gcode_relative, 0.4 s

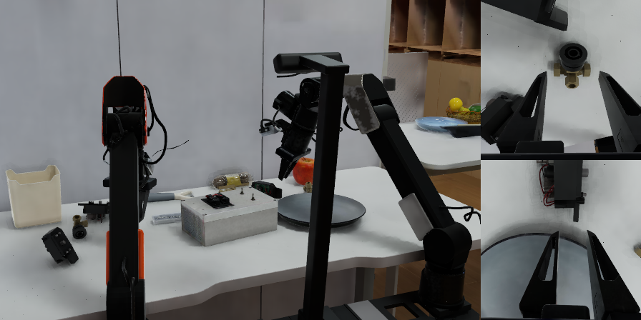R 441 -172 78, 29 22 -93, 60 -80 -1, 24. L 321 257 67, -7 6 -100, -56 -83 -1, 47. Camera -902 494 528, 89 -36 -26, -38 -93 0

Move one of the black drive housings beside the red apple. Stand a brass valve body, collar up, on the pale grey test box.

T1 G91 G1 X0.4 Y0.1 Z-2.9 A-0.3 B0.5 C0.0 S23.1
T2 G91 G1 X0.3 Y0.9 Z-0.7 A-0.2 B0.5 C0.1 S47.6
